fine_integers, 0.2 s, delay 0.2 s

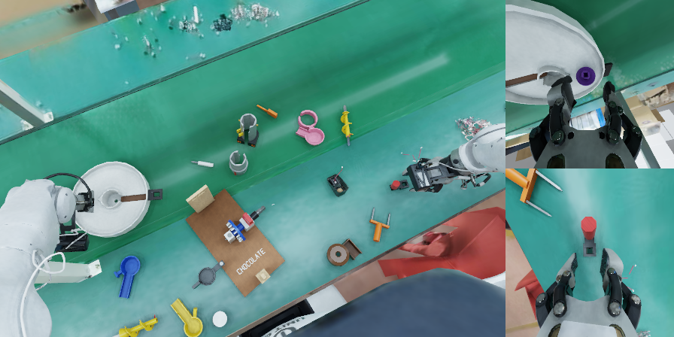R 242 -535 35, 12 45 -88, 97 -25 1, 43. L 596 360 84, 32 13 -94, 34 91 24, 52. Camera 216 4 910, 29 -14 -95, -44 -90 0
24208,-53482,3499,-22035,-17168,-5544,4299,59593,35968,8362,5514,27755,2790,5228

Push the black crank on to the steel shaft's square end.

24319,-52806,2252,-22021,-17128,-5575,4332,59593,35969,8362,5532,27759,2777,5140
